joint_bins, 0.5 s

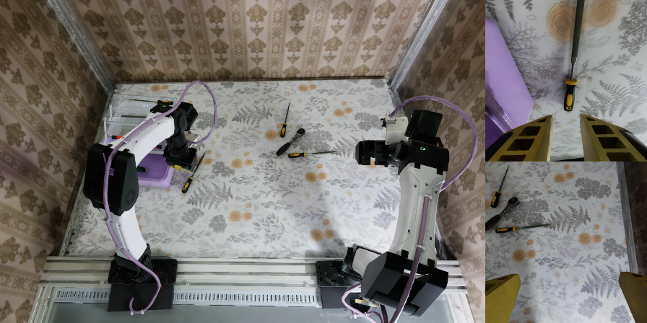R joints -22 66 66 -57 -11 -17, 281 -370 226, 57 -1 -82, 0 -100 1, 93. L joints -21 109 84 -70 0 -3, 310 202 80, -11 3 -99, -26 -97 0, 23. Camera -150 -38 954, 48 5 -87, 2 -100 -5

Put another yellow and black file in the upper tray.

128 128 128 128 128 128 255 126 130 125 130 128 134 62
